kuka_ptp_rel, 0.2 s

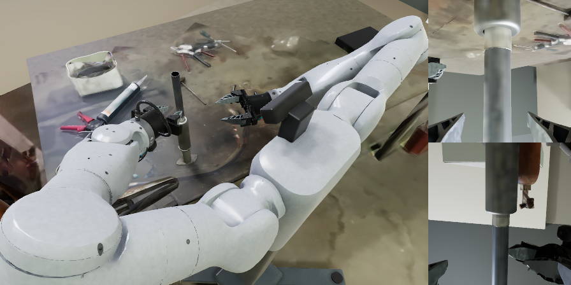R joints 86 -14 -127 -137 -112 38 -10, 309 -85 236, 50 87 0, -87 50 1, 72. L joints 102 43 -90 -129 74 17 29, 364 54 302, 34 -87 -37, 93 37 -1, 41. Camera -96 340 840, 44 -42 -80, -69 -72 0

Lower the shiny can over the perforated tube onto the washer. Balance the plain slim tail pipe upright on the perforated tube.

R: GRIP(72.5)
L: PTP_REL {A1 -9.96, A2 -1.30, A3 9.56, A4 -0.23, A5 1.09, A6 -1.23, A7 6.24}
L: GRIP(54.3)
